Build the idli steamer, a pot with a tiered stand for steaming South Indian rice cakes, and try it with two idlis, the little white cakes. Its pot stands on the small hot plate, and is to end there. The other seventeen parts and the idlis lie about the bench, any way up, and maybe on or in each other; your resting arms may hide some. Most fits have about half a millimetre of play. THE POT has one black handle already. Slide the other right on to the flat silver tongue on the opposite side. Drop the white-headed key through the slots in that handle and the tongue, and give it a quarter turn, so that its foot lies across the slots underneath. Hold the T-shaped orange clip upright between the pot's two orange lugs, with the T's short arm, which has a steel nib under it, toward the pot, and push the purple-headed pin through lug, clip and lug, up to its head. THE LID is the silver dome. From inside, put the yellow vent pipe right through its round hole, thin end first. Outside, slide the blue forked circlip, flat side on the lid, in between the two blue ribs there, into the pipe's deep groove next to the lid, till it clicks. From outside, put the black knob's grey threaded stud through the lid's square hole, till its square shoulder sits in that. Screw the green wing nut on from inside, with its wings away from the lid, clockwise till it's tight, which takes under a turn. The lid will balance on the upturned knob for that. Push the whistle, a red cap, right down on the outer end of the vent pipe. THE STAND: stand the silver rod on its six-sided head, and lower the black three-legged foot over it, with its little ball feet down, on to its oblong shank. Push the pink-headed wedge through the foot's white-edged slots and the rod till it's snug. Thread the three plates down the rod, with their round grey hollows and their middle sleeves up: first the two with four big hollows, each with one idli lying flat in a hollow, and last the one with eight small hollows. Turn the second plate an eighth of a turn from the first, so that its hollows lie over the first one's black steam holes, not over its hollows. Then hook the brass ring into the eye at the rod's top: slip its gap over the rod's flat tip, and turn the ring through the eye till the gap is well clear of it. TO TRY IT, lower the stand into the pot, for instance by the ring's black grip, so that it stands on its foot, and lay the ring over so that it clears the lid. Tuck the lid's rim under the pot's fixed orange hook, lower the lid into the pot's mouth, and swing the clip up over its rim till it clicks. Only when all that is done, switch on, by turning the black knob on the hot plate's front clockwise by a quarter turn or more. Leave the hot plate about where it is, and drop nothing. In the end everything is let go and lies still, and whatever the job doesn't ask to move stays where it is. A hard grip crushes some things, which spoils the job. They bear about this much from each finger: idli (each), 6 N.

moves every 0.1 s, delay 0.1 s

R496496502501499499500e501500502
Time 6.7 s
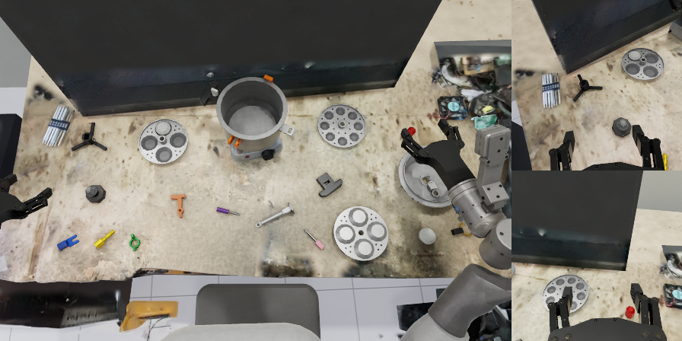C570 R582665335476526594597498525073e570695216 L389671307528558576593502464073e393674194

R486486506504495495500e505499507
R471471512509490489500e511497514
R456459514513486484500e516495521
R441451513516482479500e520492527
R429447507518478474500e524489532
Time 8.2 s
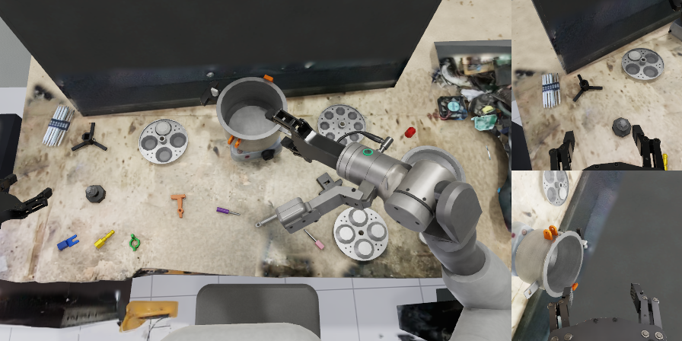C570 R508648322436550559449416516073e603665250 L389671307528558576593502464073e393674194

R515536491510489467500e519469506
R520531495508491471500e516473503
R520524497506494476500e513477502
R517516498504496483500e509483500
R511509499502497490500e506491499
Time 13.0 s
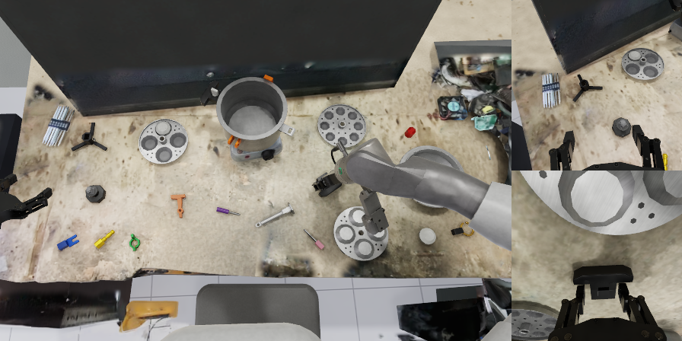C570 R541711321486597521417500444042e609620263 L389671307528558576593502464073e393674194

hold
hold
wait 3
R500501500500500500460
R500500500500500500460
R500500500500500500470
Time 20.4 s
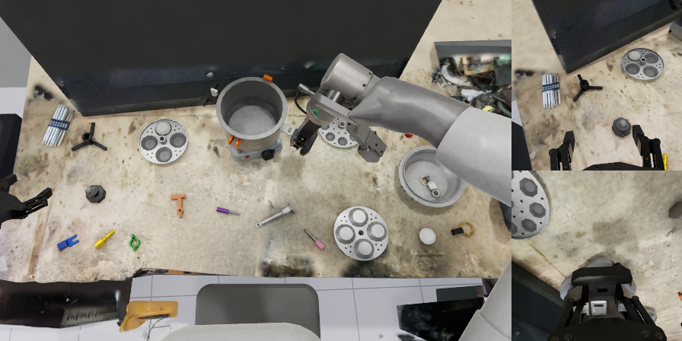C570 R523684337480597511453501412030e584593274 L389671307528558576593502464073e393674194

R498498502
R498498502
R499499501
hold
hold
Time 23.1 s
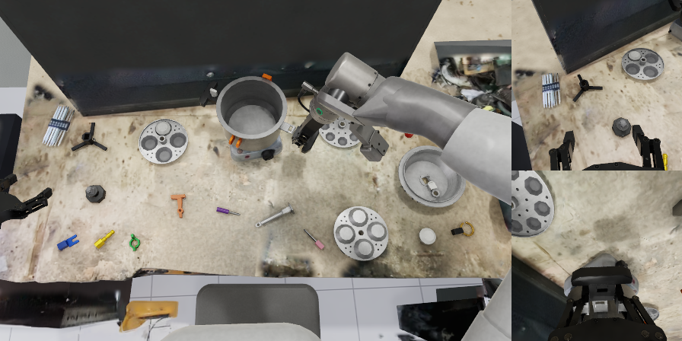C570 R523683338479597513452502412030e585593273 L389671307528558576593502464073e393674194

R496500501
R497499502
R498499502e496496500
R498499502e496496500
R498499502
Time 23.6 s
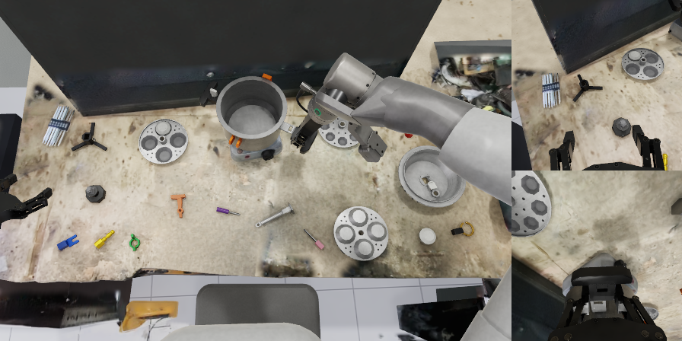C570 R523683338479597513452501412030e585592273 L389671307528558576593502464073e393674194

R498499502
R498499502
R498499501
R498499501
R498499501
R498499501
R498499501
R498499501
R498499501
R498499501
R498500501
R499499501
R500499501
R501499500
R503499499
R503499499
R503499498500500501490
R503500497
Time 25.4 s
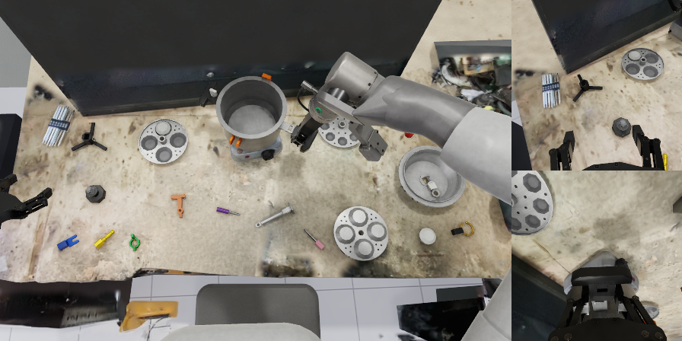C570 R523683338478597514452501412030e585592273 L389671307528558576593502464073e393674194

R503501498
R502501498
R502501498
R502501498
R501501498
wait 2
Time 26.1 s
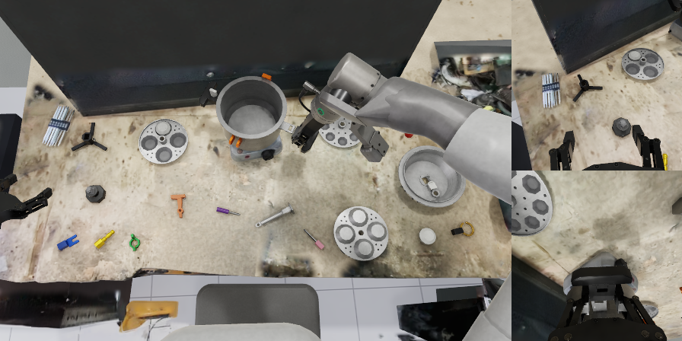C570 R523683338477597513452501412030e585592272 L389671307528558576593502464073e393674194

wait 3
R500500500499499499490
R500500501
R498500504499500499490
R497500505
R497501503
R498501502
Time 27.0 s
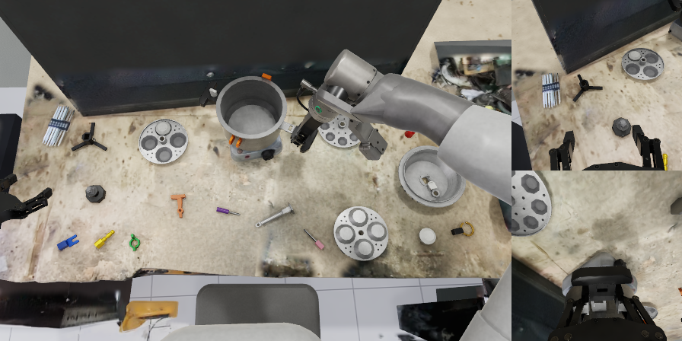C570 R523683338479597511452500412030e584592273 L389671307528558576593502464073e393674194

R498500501
R498500501
R498500501
R498500501
R498500501
R498500501
R498500501
R498500501
R498500500
R498500500
R498500500
R498500500
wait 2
R499500499
R501500499500499499490
R502500498
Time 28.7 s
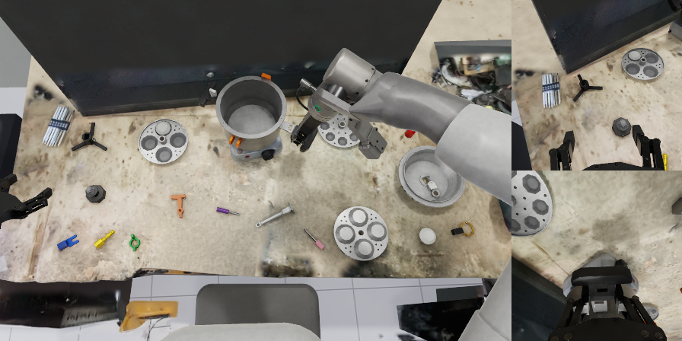C570 R523683339479597511453500412030e583592273 L389671307528558576593502464073e393674194

R502500498
R503500498
R503500497
R502500497
R502500498
R502500498
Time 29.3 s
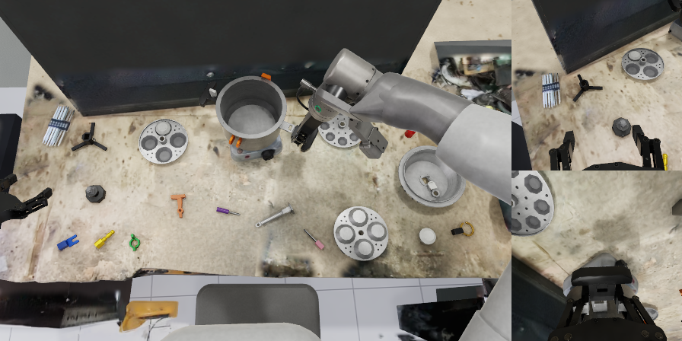C570 R523683338479597511453500412030e583591273 L389671307528558576593502464073e393674194

R502500498
R501501498
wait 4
R500500500500500501490
R499500501
R497500502501500501490
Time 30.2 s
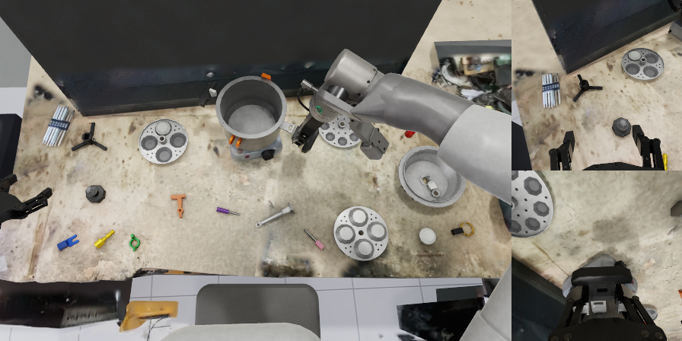C570 R523683338479597511453500412030e584591273 L389671307528558576593502464073e393674194

R495500502
R495500501
R496500501
R497499501
R497499501
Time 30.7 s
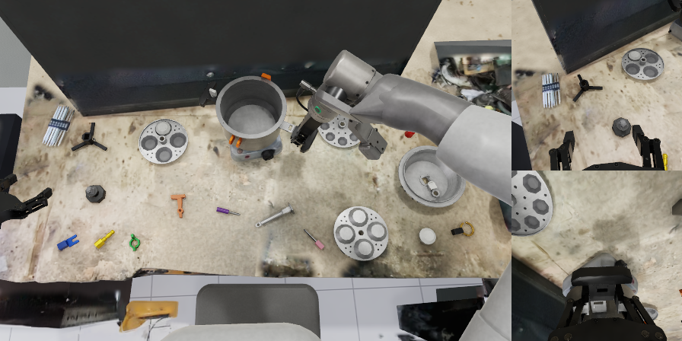C570 R523683339479597512453500412030e584592273 L389671307528558576593502464073e393674194

R497499501
R497499501
R497499501
R498499501
R498499501
R498499501
R498499501
R498499501
R498499501
R498499501
R498499501
R498499501
R499499501
R501499500501499501490
R502499499
R503499498
R503499498
R503500499
R503500499
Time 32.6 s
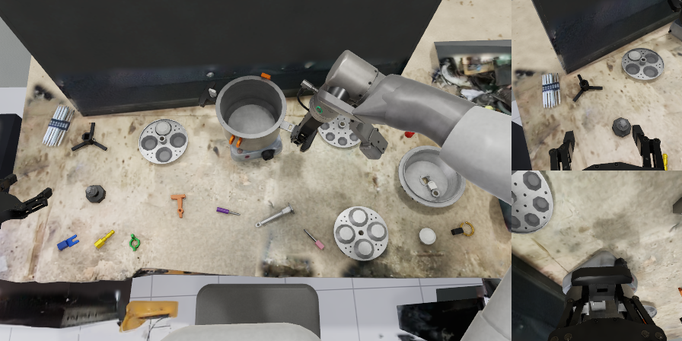C570 R523683339478597512454501411030e585592273 L389671307528558576593502464073e393674194

R503501499
R503501499
R503501498
R502500499
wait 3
R501500501
hold
R501500502499498500490
R502501504499497500490
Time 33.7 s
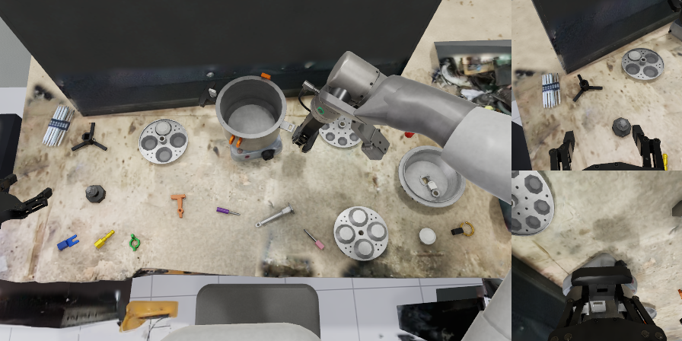C570 R523683338478597511455500411030e585591273 L389671307528558576593502464073e393674194

R502500506500497499490
R501501505
R499500504
R499500503
Re501505502
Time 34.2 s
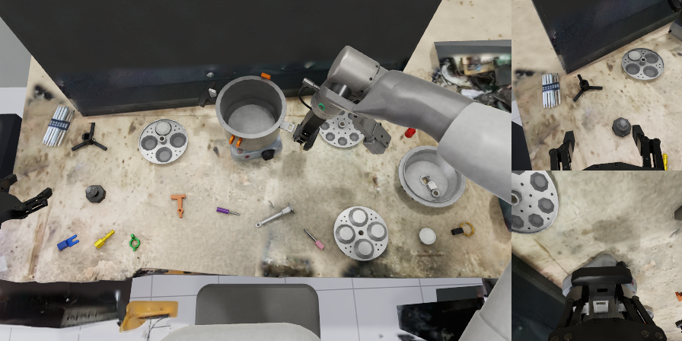C570 R524683339478597510458500409030e583591273 L389671307528558576593502464073e393674194

Re502505502
hold
hold
hold
hold
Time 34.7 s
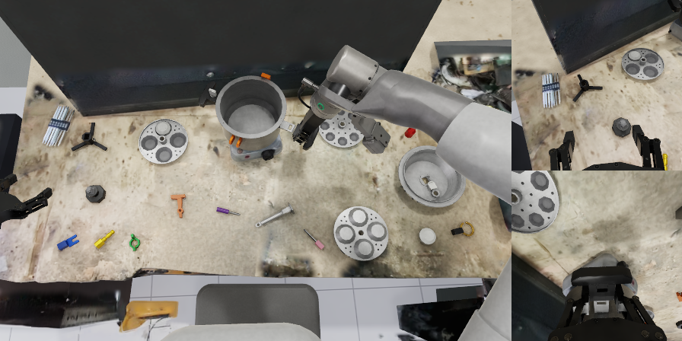C570 R524683340478597510458500409030e583592274 L389671307528558576593502464073e393674194

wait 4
R500500501499499500490
hold
R498501502
R497501501
R497500501
R497500501
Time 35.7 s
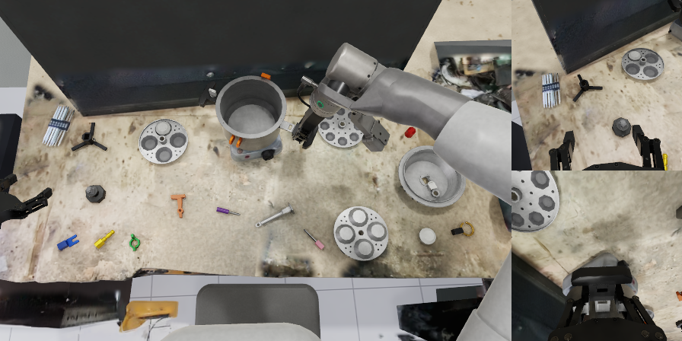C570 R523683341478597510458500409030e583593274 L389671307528558576593502464073e393674194

R498500500
R498500500
R498500500
R498500500
R498500500
R498500500
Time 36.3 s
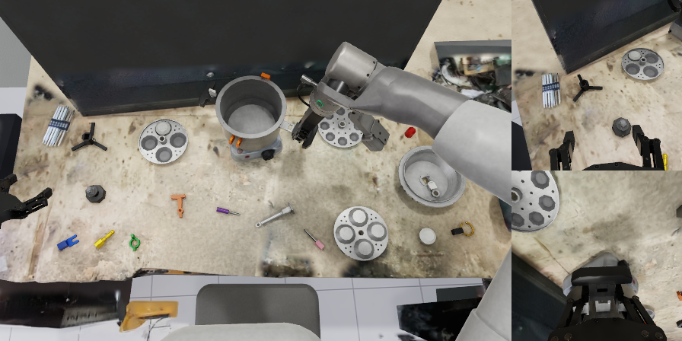C570 R523683341478597510458500409030e582593274 L389671307528558576593502464073e393674194

R498500500
hold
hold
hold
hold
hold
hold
R499500499
R500499498
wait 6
R500501500
R499501500
R498500501
R497500501
R497501502
R497500502
R498500501
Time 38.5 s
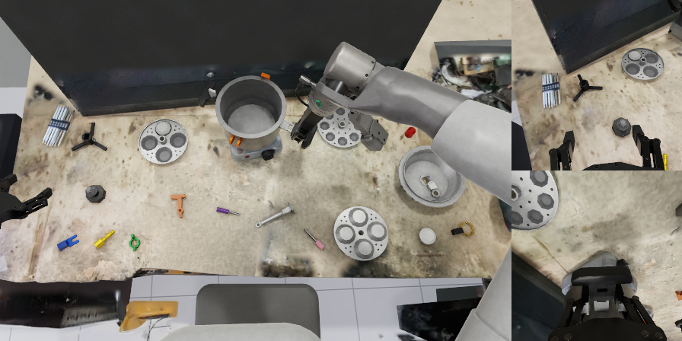C570 R522683341478597509458500409030e582593275 L389671307528558576593502464073e393674194

hold
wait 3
R498500501
hold
R498501501
R496501502
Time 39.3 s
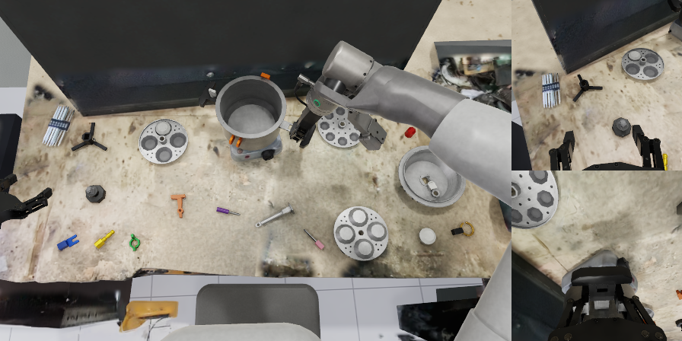C570 R522683341478597509458499409030e581593275 L389671307528558576593502464073e393674194

R495501502
R496501502
R498500501
R499501501
hold
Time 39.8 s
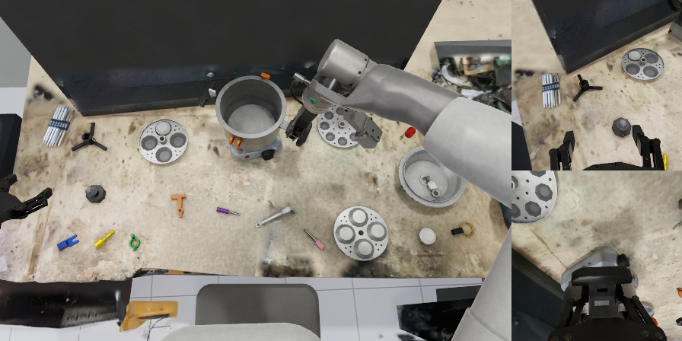C570 R520683342478597510458499409030e580593276 L389671307528558576593502464073e393674194

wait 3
R499500500
R498500501
R496500502
R495500502
R495501502
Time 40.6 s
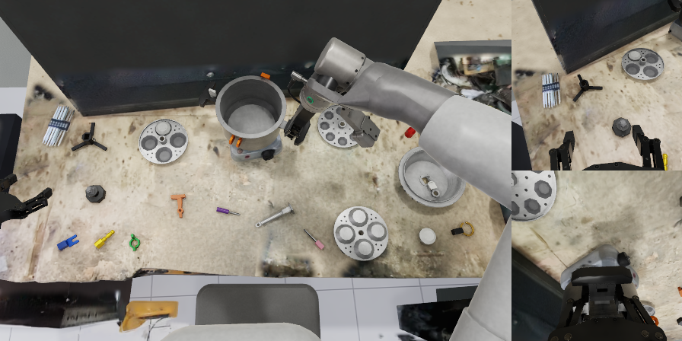C570 R518683343478597509458499409030e578593276 L389671307528558576593502464073e393674194

R495501502
R495500502
R495500502
R496500501
R497500501
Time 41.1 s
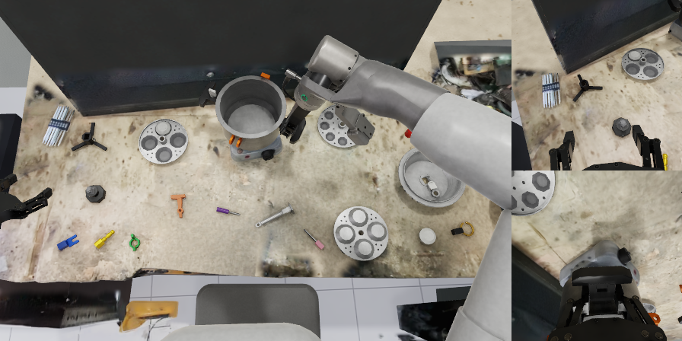C570 R517683343479597509458499409030e576594277 L389671307528558576593502464073e393674194

R497501501
R497501501
R498500500
R498500500
hold
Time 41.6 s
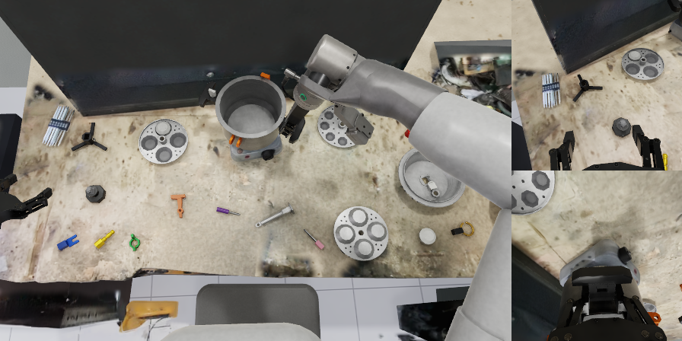C570 R516683344478597509458499409030e576594277 L389671307528558576593502464073e393674194

hold
hold
hold
R499500500
R498500501
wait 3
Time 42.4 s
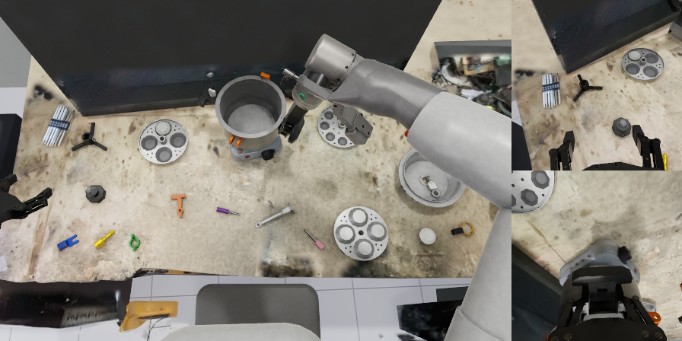C570 R516683344478597509458499409030e575594278 L389671307528558576593502464073e393674194

hold
R499500500501499500514
R499500500501499500509
R499500500500499500507
hold
R501500502
R502499503
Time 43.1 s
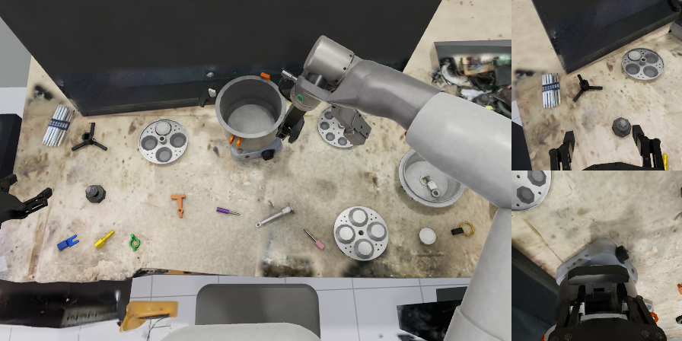C570 R515683343478597509459499409038e575594278 L389671307528558576593502464073e393674194

R503496501
R503492500
R504484499
R506478498
R505481498
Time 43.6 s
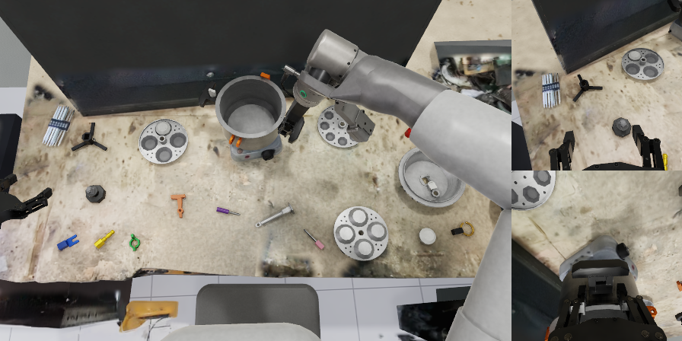C570 R516678344478597509459499409038e575592277 L389671307528558576593502464073e393674194

R503487498
R502495498
R501499498
R501500498
hold
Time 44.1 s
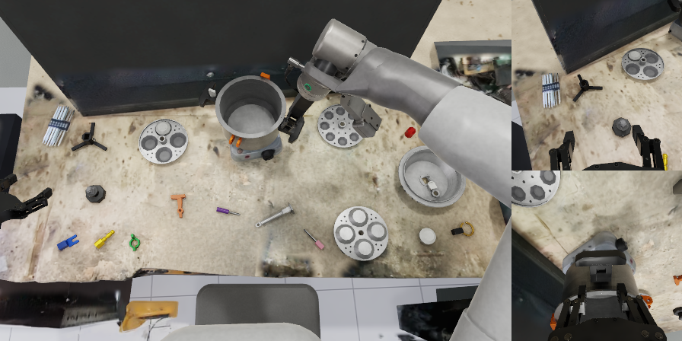C570 R517674343478597509459500409038e576589275 L389671307528558576593502464073e393674194

hold
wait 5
R500490500
R500480500
R500484502
R500493504
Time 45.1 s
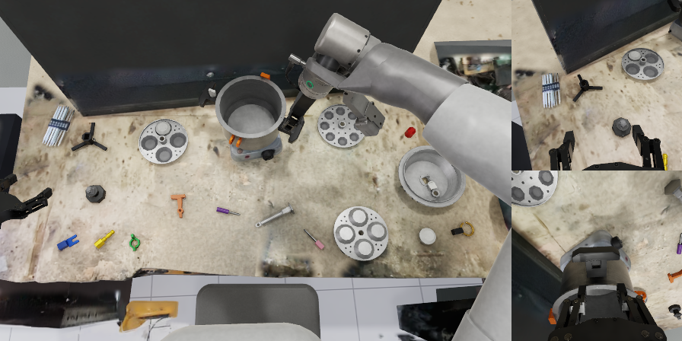C570 R517670342478597509459499409038e576588274 L389671307528558576593502464073e393674194

R500499503
R500499503
R500499502
R499499502
R499499502
R502500502501501500500e502501500
R510502504502503500500e508502498
R520505505502506501500e516503496
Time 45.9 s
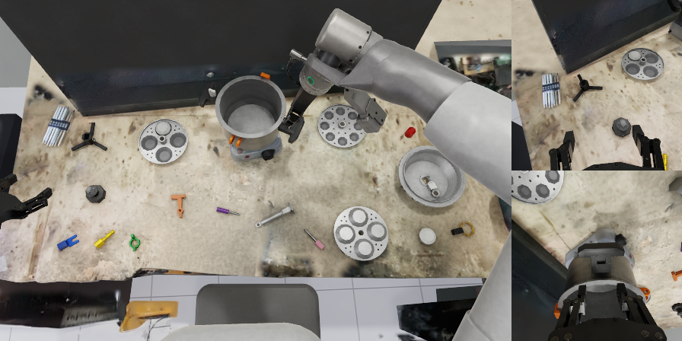C570 R519669344479597512457502410038e578588273 L389671307528558576593502464073e393674194

R530508506502509501500e523505493
R541511506503512501500e530507490
R549514505503514501500e535509487
R556517501503516500500e538511483
R560519497503517500500e540513480
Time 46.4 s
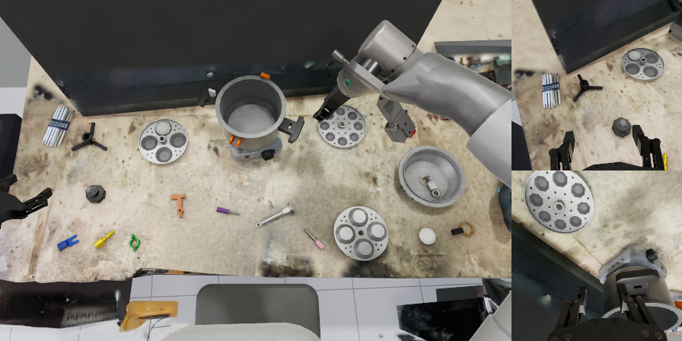C570 R541674349482596523438507422038e592591267 L389671307528558576593502464073e393674194

R564522490502518500500e541516476
R566524484501519499500e541518472
R564526478500518498500e539520470
R561527472500518498500e536522467
R556528466499517498500e534523464
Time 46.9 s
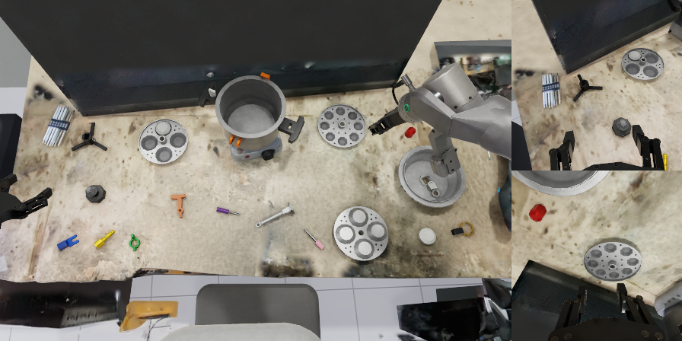C570 R575685342495595532416513448038e611600254 L389671307528558576593502464073e393674194

R551527461498516498500e530523463
R544526460498514499500e525522464
R537524460498513499500e520521465
R530520462497511498500e516520468
R522517466497509498500e512518473
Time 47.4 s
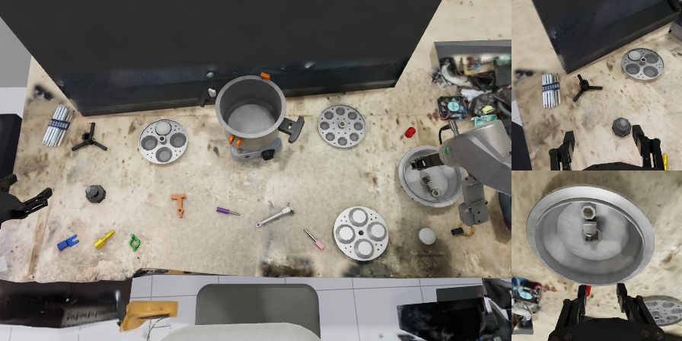C570 R599697324508596528406517471038e623610238 L389671307528558576593502464073e393674194

R515514471498507499500e509515477
R509510478498505500500e506511482
R504506486e503506489
R500503494e501502495
R498501498
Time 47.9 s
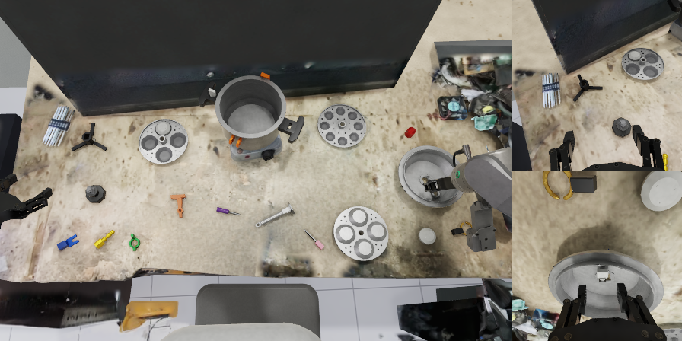C570 R605702315512596525404517479038e626615230 L389671307528558576593502464073e393674194

R497500499
R497500499
R497500499
R498500499
hold
hold
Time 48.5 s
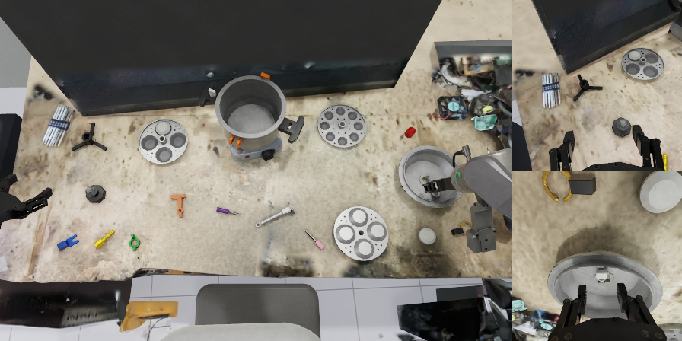C570 R604702315511596525404517478038e626615230 L389671307528558576593502464073e393674194

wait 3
R500502500500500501489
R500505501499500502489
R502510502499501503493
R505512504499501503500
R505511502
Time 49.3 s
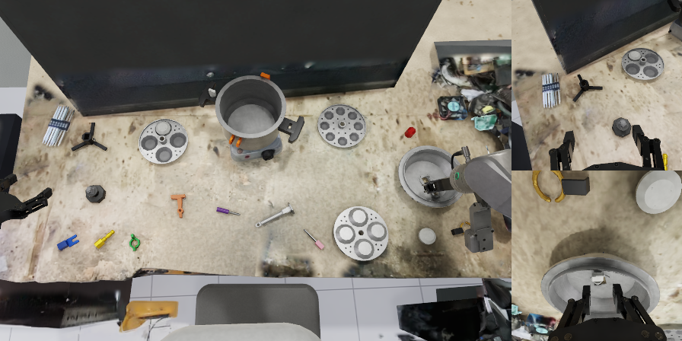C570 R603705315506597524403512477028e626616230 L389671307528558576593502464073e393674194

R504509502
R503507502499501500500
R503507503
R503507503e500506503
R503505501e500507501
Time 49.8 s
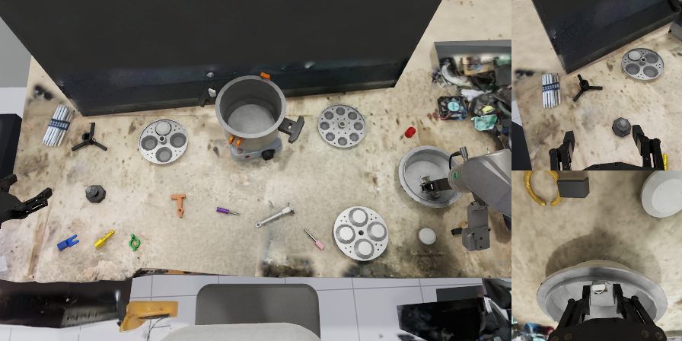C570 R603708316506597523403511477028e626616232 L389671307528558576593502464073e393674194

R504505501
R505505502
R503503502
R502501501
R502500501
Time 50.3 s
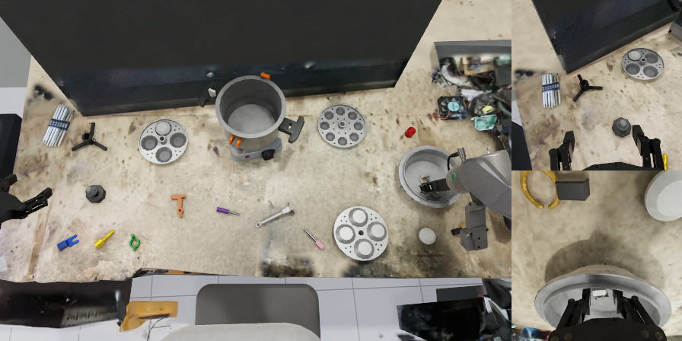C570 R604710316506597523403512478028e626617233 L389671307528558576593502464073e393674194

R502500501
R502500501
R502500501
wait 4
R500500500500500500472
R500500500500500500472
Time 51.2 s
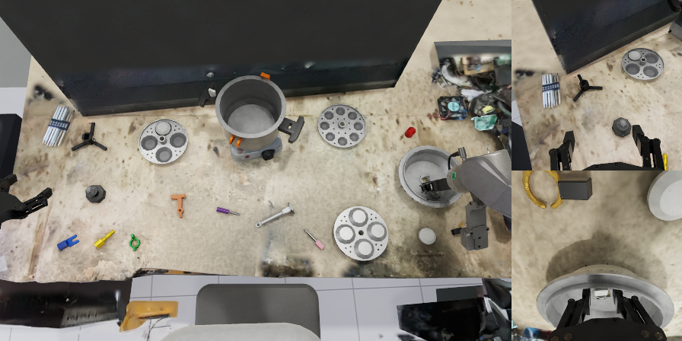C570 R605710316506597523403512478016e626617233 L389671307528558576593502464073e393674194

R500500500500500500484
R500500500500500500486
R500500500500500500486
R500500500500500500486
R500497500
R500493500
R500483501
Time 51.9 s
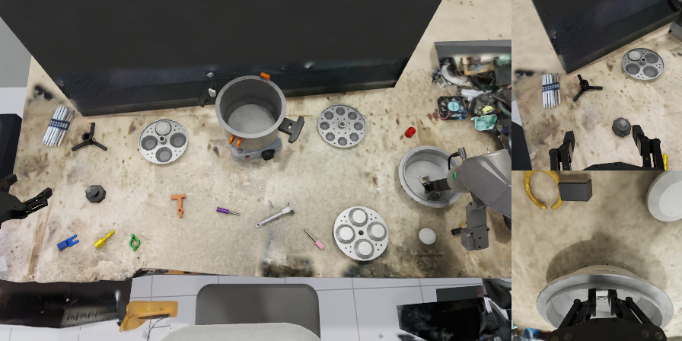C570 R605709316507597523403512478015e626617232 L389671307528558576593502464073e393674194

R500476501
R498473502
R497473501
R497480501
R498487501
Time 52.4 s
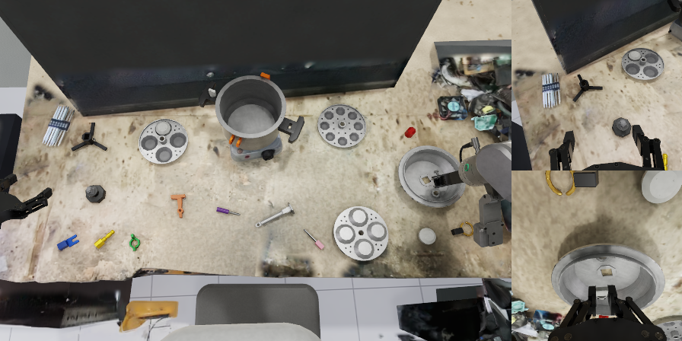C570 R605698317507597523403512479015e626616230 L389671307528558576593502464073e393674194

R498494500
R498498500
R498500499
R498500499
R498500499
R498500499
hold
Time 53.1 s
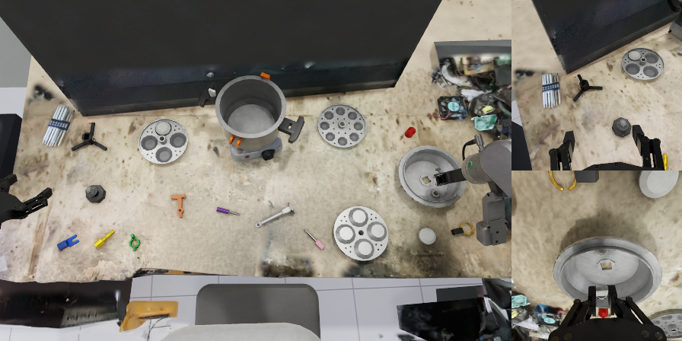C570 R605696317507597523403512479015e626616230 L389671307528558576593502464073e393674194

hold
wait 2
R499500500e500500500
R495500501500501502490e500500501
R488500501500501505490e500499502
R483501502500502507490e499499503
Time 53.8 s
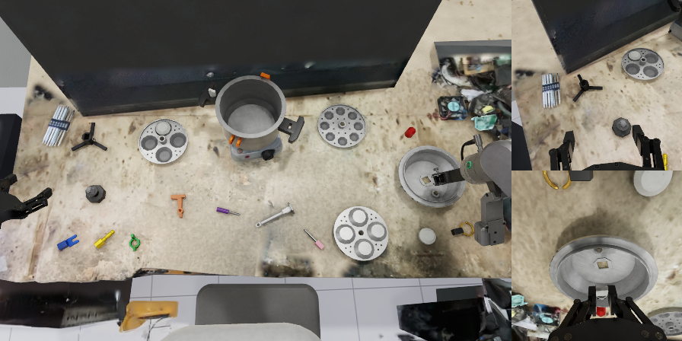C570 R602696317504597523403509479015e626616230 L389671307528558576593502464073e393674194

R477501503500502509490e499498504
R473500505500503510490e499498505
R469499505500504513490e498498506
R467497506500505514490e498498506
R464495506499506515490e498498507
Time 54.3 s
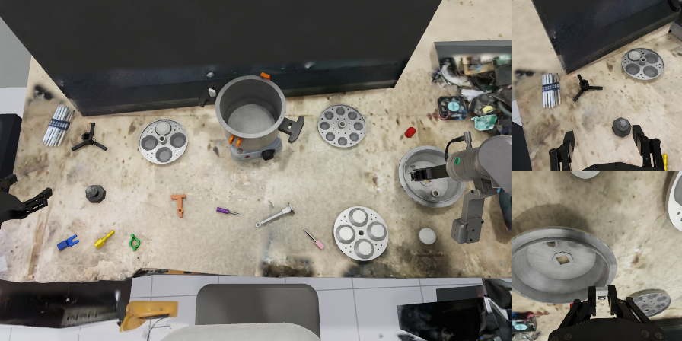C570 R586696319483596524402487485015e625615232 L389671307528558576593502464073e393674194

R462493508499507516490e497497509
R461491509498508517490e497497509
R460489509498509518490e497497509
R460486511497511518490e497498509
R460484511496512519490e497498510
